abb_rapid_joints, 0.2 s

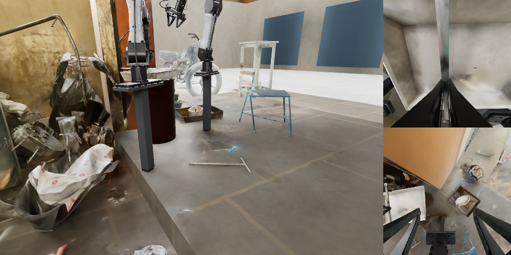R joints -12 76 99 -84 -6 -11, 273 -349 696, 48 0 -88, 2 -100 1, 98. L joints -53 112 84 -62 1 -63, 217 18 442, -1 -1 -100, 18 -98 1, 11. Camera -615 963 495, 47 -82 -32, -87 -50 -2
T_ROB_R: MoveAbsJ [-11.9,76.3,98.9,-84.3,-5.9,-11.5], vmax, fine, tool0;
T_ROB_R: g_MoveTo 98.2;
T_ROB_L: MoveAbsJ [-53.1,112.2,83.9,-61.8,0.8,-63.3], vmax, fine, tool0;
T_ROB_L: g_MoveTo 11.4;

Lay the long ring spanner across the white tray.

T_ROB_L: MoveAbsJ [-54.0,112.2,81.7,-60.7,0.2,-62.7], vmax, fine, tool0;
T_ROB_L: g_MoveTo 0.0;
